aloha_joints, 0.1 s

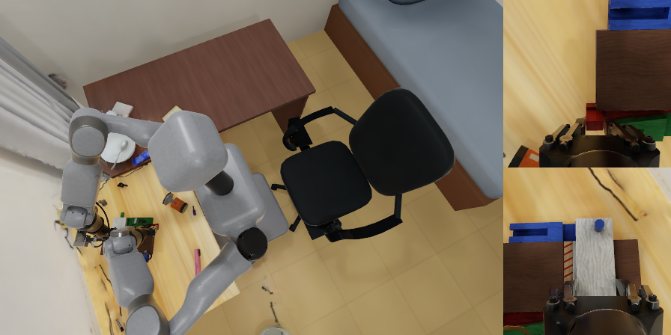R joints -115 -76 54 88 105 -25 -27, 539 -81 25, 11 23 -97, 90 -43 0, 59. L joints 129 73 -85 -100 120 -26 -42, 369 -65 10, -13 -27 -95, 90 -43 0, 24. Camera -7 210 1188, -13 -28 -95, -90 43 0
[2.249, 1.270, -1.488, -1.747, 2.087, -0.449, -0.741, 0.27, -2.009, -1.321, 0.937, 1.537, 1.827, -0.436, -0.476, 0.67]

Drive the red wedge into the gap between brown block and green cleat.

[2.254, 1.277, -1.489, -1.727, 2.090, -0.444, -0.747, 0.00, -2.009, -1.321, 0.937, 1.537, 1.827, -0.436, -0.476, 0.19]
